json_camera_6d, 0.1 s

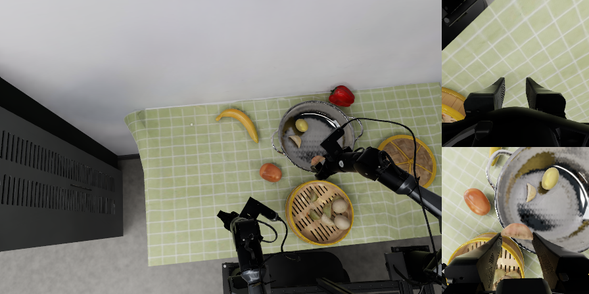R 331 53 955, -24 7 97, 76 -61 23, 53. L 54 241 896, -2 18 98, -85 -52 8, 29. Camera 1058, 0 -26 -97
{"right": {"position": [0.331, 0.053, 0.955], "rotation": [-0.608, -0.788, -0.094, 0.756, -0.611, 0.233], "gripper": 0.053}, "left": {"position": [0.054, 0.241, 0.896], "rotation": [-0.526, 0.835, -0.160, -0.850, -0.521, 0.079], "gripper": 0.029}}

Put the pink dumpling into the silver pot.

{"right": {"position": [0.341, 0.017, 0.966], "rotation": [-0.573, -0.805, -0.150, 0.781, -0.593, 0.196], "gripper": 0.042}, "left": {"position": [0.054, 0.241, 0.896], "rotation": [-0.527, 0.835, -0.159, -0.850, -0.521, 0.077], "gripper": 0.030}}
